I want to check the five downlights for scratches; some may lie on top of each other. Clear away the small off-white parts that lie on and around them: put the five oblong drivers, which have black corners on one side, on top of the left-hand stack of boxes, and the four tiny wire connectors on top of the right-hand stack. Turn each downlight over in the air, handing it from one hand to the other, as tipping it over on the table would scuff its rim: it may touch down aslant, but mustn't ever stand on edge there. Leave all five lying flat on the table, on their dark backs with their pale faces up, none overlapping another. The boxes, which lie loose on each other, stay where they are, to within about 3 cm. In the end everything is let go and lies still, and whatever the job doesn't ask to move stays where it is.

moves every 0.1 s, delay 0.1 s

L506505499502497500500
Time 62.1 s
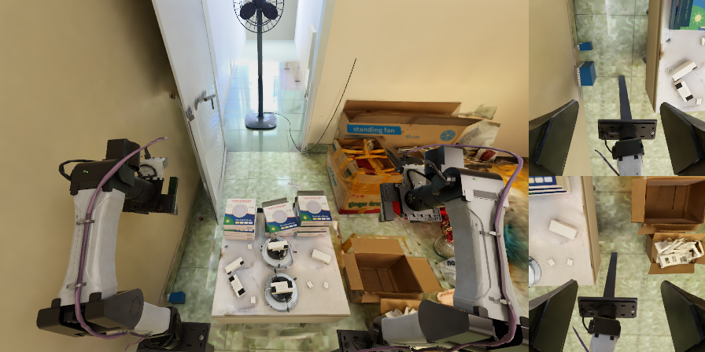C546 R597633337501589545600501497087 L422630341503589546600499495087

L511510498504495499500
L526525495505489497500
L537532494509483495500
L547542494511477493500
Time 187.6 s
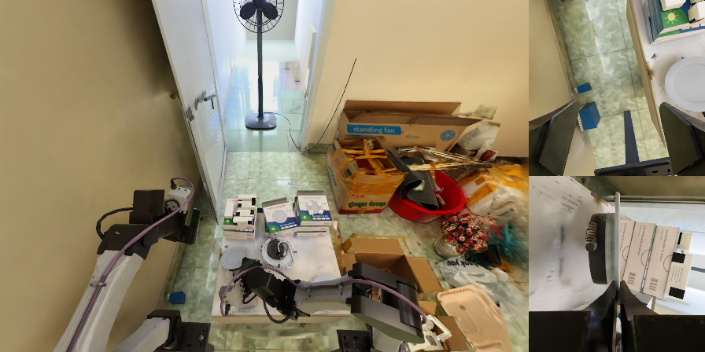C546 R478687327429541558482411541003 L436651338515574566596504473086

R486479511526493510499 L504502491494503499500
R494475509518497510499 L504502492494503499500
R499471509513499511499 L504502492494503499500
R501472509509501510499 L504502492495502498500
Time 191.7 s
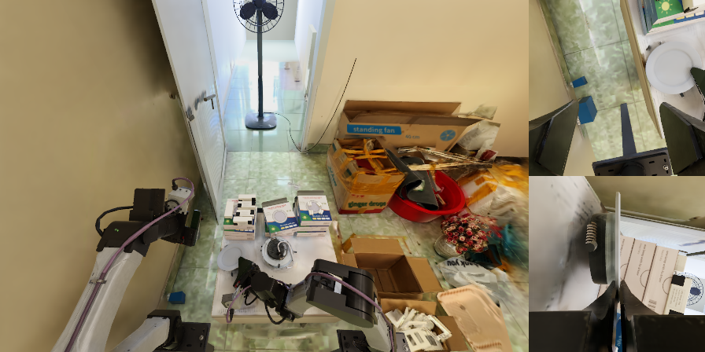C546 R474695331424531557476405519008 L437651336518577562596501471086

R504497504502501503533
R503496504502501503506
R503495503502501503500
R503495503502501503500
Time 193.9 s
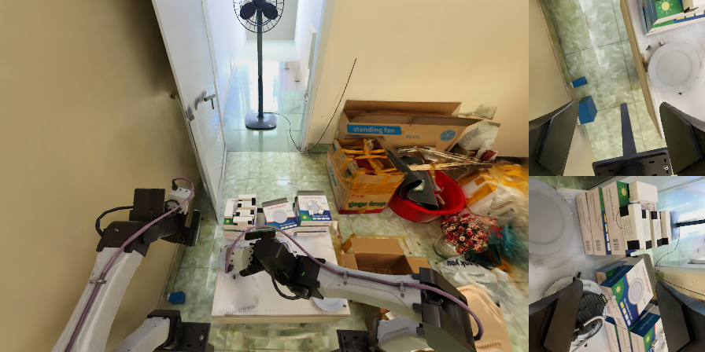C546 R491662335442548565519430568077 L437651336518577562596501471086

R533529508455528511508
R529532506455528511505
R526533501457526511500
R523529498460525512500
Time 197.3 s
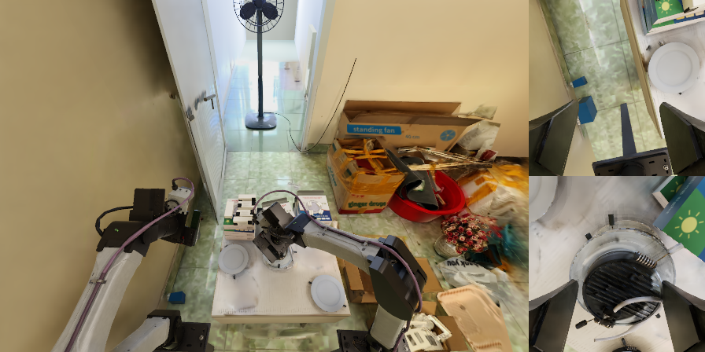C546 R509691340468590530567500575086 L437651336518577562596501471086

R502507500
R502504500
R502503500
R502503500498500500476
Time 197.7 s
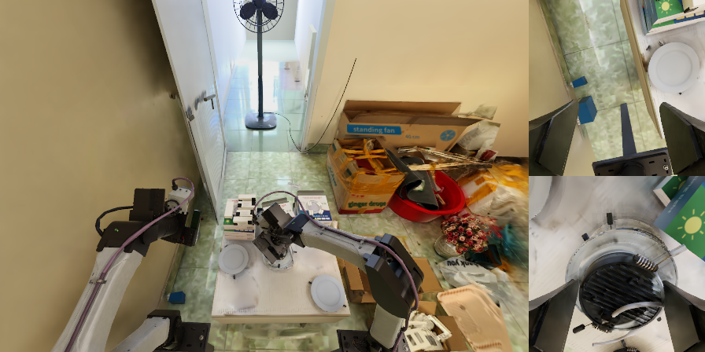C546 R509692340468590529567500574086 L437651336518577562596501471086

R502503500498500500476
R501503499498500500485
R502504499499500500485
R502503499499500500485
R501490495501500502490
R500477491504500505490
R500464485507500507490 L510497498500504499500
R501452480510500510490 L520494495499508498500
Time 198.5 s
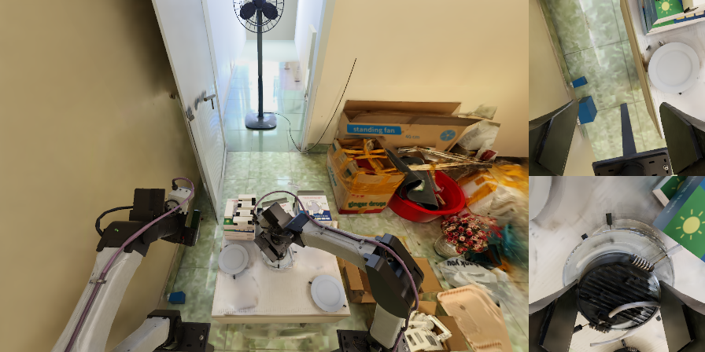C546 R509691340467590530567500574077 L437651336518577562596501471086

R498442483521502517490 L543487490496516495488
R497440489529506523490 L562482484493523493488
R498445496536510528490 L577478479490528491481
R494445504541513532490 L582478474488530490488
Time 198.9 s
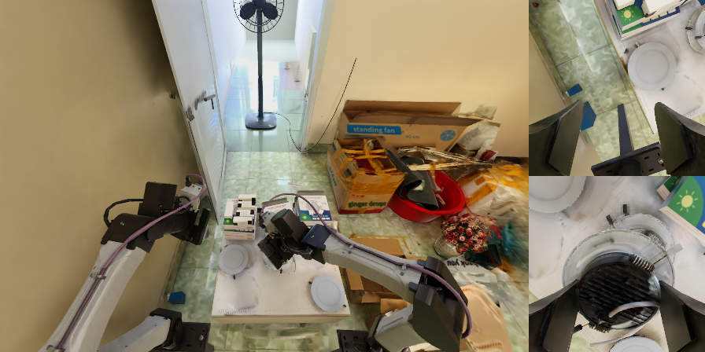C546 R510678331456579542567498574077 L450645335531576556589498454073

R493443507544515535490 L582478471487531490481
R493438509546516537490 L582478470487531491487
R494433510545517538490 L576479470488530492483
R497429511544517539490 L572480471488530493490
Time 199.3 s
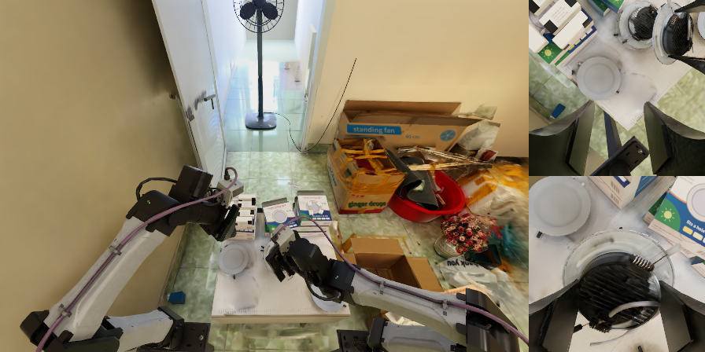C546 R510673327444549567573491567077 L477636331555576535566486426051

R497433512539515535490 L556491478488523496490
R499439512534514531490 L544501485487518498495
R501445511526511526490 L525512489489511501500
R504453507520509521490 L514515492490507503500
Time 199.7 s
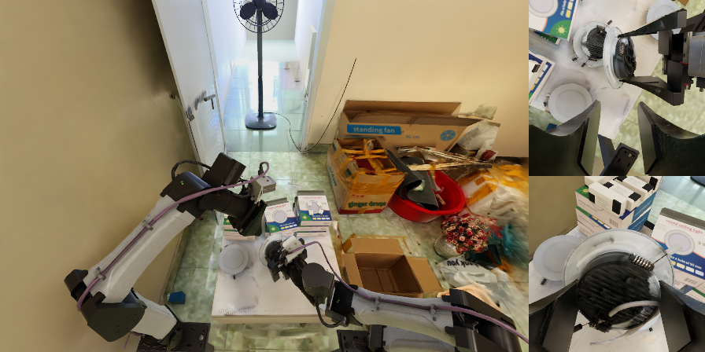C546 R507664329443514581581491558077 L496632328565575515547476415040

R507460505514507516490 L506511490493505503500
R507467502511505513490 L503505491496504501500
R507477501508504509490 L502503490497503501500
R507483500506503507490 L502503490497503501500
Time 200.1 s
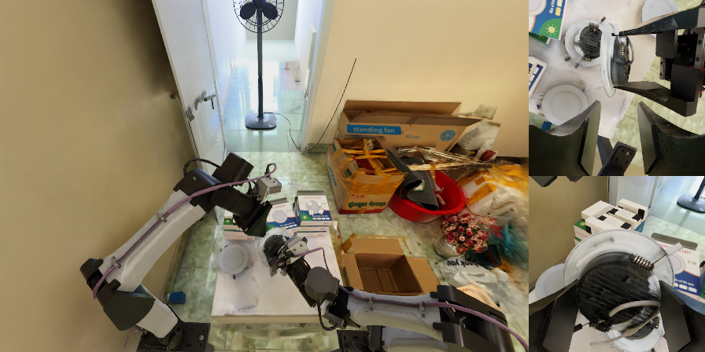C546 R507657331447500585584494553077 L498635329564576510545473415040

R506486499505502505490 L502503491497503501500
R506488499505502505490 L502503491497503501500
R506488499505502505490 L502502491497503501500
R506488499505502505490 L502502491497503501500
R506488499505502505490 L502502491497503500500
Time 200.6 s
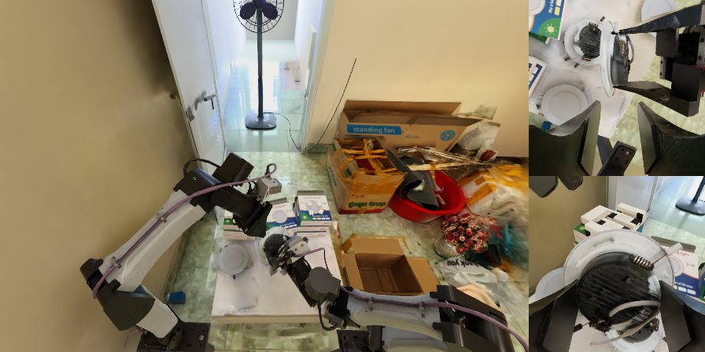C546 R507656331447498585585495553077 L498635328564576509545473415040

R506488499505502505490 L502504492497503501500
R505488499504501504490 L502504492497503501500
R504488499504501505490 L502504492497503501500
R503488499504501505490 L502504492497502501500
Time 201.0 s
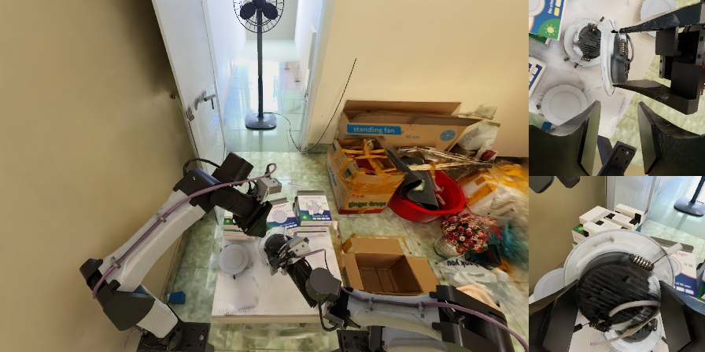C546 R508656331448498585585495552077 L498634328564576509545473415040

R503488499504501505490 L502504492497502501500
R504489499504501504490 L502504492497502501500
R504489499504501504490 L502504492497502501500
R504489499504501504490 L502504492497502501500
R503489499504501504490 L501504493497502501500
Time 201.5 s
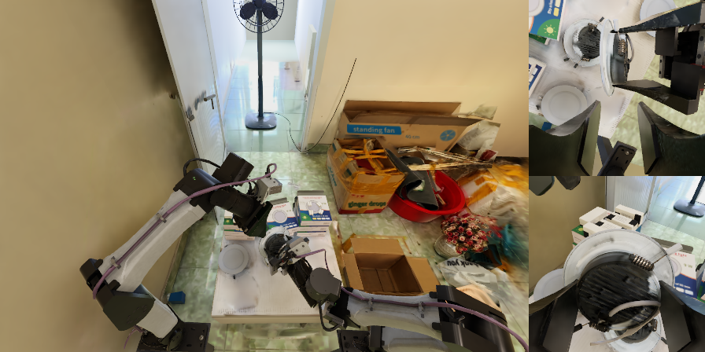C546 R508656331448497585585494552077 L498634328564576509544473415040

R503489499503501505490 L500504495497501501500
R503489499503501505490 L500504497
R503489499503501505490 L500503498
R503489499503501505490 L500503498
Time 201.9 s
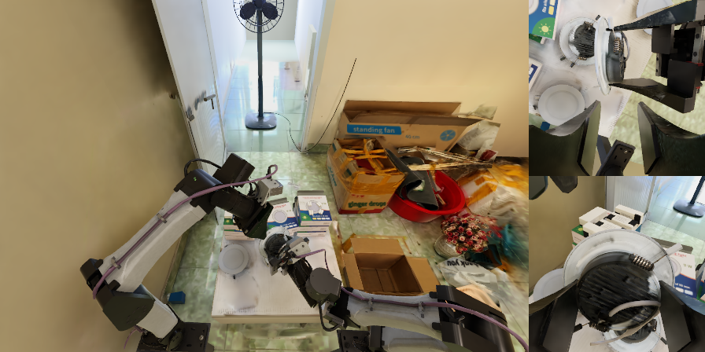C546 R508656331448497585585494552077 L498635327564576507544472414040

R503489499503501505490 L500503498
R503489499503501505490 L500503498
R503490499503501504490 L500503498
R503491499503500503490 L500503499
R502493499502500502490 L500503499
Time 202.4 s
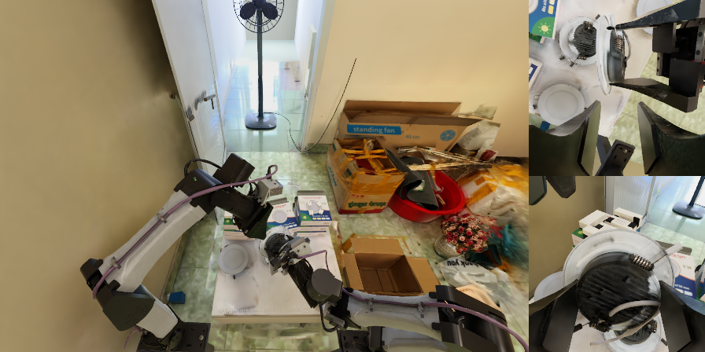C546 R508655331448495585586495551077 L498635327564577507544472415040

R502494499 L500503498
R501494499 L500503499
R501494499 L500503499
R501494499 L502508500498501502500
R501494499 L503513501496501503500
R501494499 L505522504494501505500
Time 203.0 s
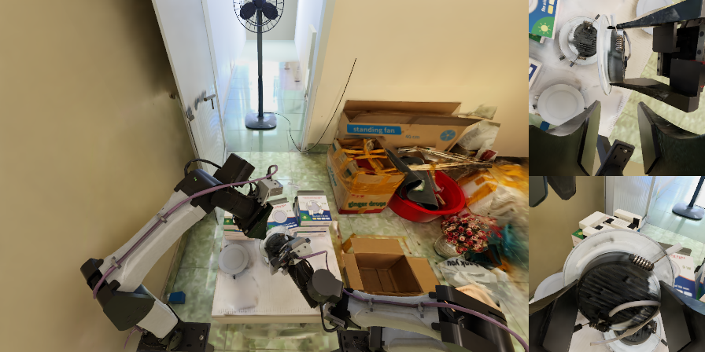C546 R508655331448495585586495551077 L499635327564577507544471415040

R502494499 L506528506492500506500
R502495500 L506531507492500507500
R502496500 L506532506491500507500
R501497500 L505528505493500506500
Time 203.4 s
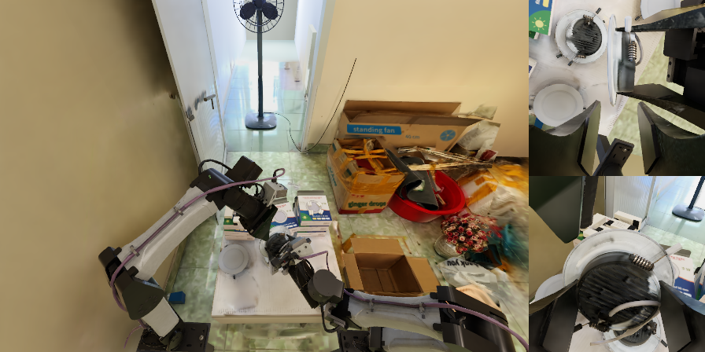C546 R508654331448494585586496551077 L501642329559580501545468417040

R501498500 L504523503494500505500
R501498500 L502514501496500503500
R501498500 L500509500497500502500
R501498500 L500506499498500501461
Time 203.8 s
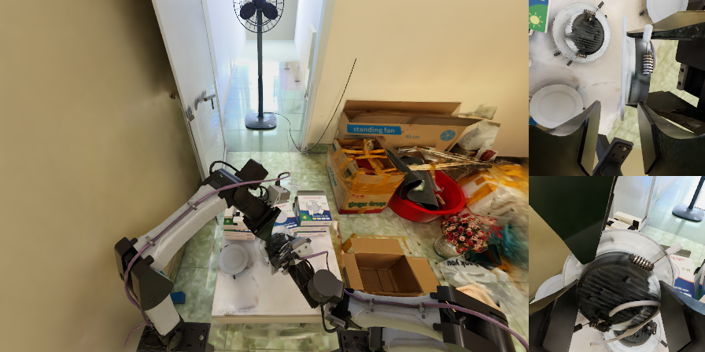C546 R508654331448494585586496551077 L502648331556583497546466418040

R501498500 L500505499498500501461
R501498500 L500505499498500501481
L497507502
R500498500 L497507502
